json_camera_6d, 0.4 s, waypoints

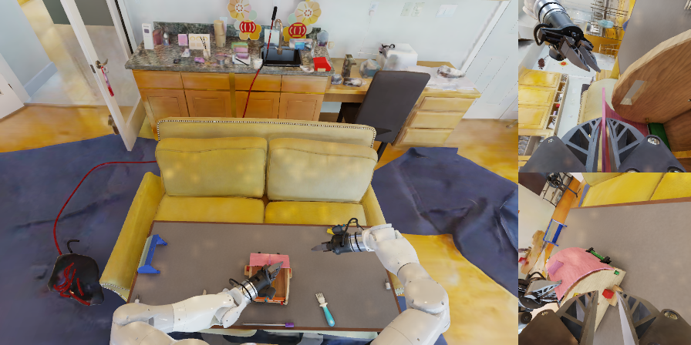R 246 336 1168, -82 29 50, 56 17 81, 17. L 88 391 1137, 75 -37 55, -4 81 59, 3. Camera 1451, 3 -67 -74
{"right": {"position": [0.246, 0.336, 1.168], "rotation": [-0.154, -0.941, 0.301, 0.557, 0.169, 0.813], "gripper": 0.017}, "left": {"position": [0.088, 0.391, 1.137], "rotation": [0.656, 0.466, -0.593, -0.038, 0.806, 0.591], "gripper": 0.003}}

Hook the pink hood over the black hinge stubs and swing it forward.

{"right": {"position": [0.246, 0.336, 1.168], "rotation": [-0.154, -0.941, 0.302, 0.556, 0.170, 0.813], "gripper": 0.018}, "left": {"position": [0.088, 0.402, 1.139], "rotation": [0.658, 0.511, -0.553, -0.035, 0.755, 0.655], "gripper": 0.000}}
